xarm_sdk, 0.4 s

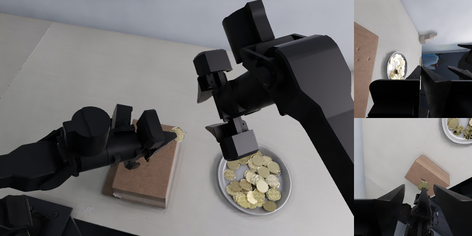R 274 -58 289, 17 42 -89, -78 -49 -38, 49. L 238 4 224, 57 -74 -35, 6 -39 92, 1. Camera 14 -64 715, 48 12 -87, 24 -97 0
right.set_servo_cartesian([274.3, -57.9, 288.5, -156.8, 14.5, -51.7])
right.set_gripper_position(482)
left.set_servo_cartesian([238.4, 3.8, 224.3, 111.0, -10.3, 33.5])
left.set_gripper_position(12)

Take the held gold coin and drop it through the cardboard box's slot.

right.set_servo_cartesian([308.6, -127.5, 360.3, -142.0, 4.8, -52.2])
right.set_gripper_position(492)
left.set_servo_cartesian([238.1, 3.9, 224.3, 111.0, -10.3, 33.4])
left.set_gripper_position(0)
